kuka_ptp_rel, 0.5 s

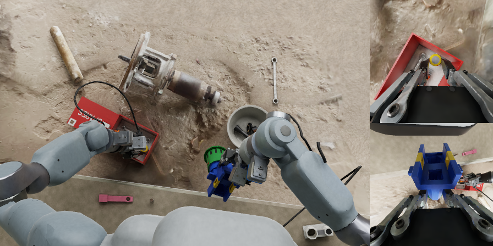R joints -50 56 -14 109 -41 37 -87, 250 -56 288, -17 30 -94, 14 95 28, 34. L joints 45 -47 39 -61 -7 0 30, 306 223 42, 9 -42 -90, -98 -19 -1, 29. Camera 100 44 1551, 21 3 -98, 14 -99 0

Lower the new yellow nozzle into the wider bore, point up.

R: PTP_REL {A1 17.02, A2 3.38, A3 -21.32, A4 -20.36, A5 26.06, A6 -6.83, A7 0.28}
R: GRIP(0.0)
L: GRIP(0.0)
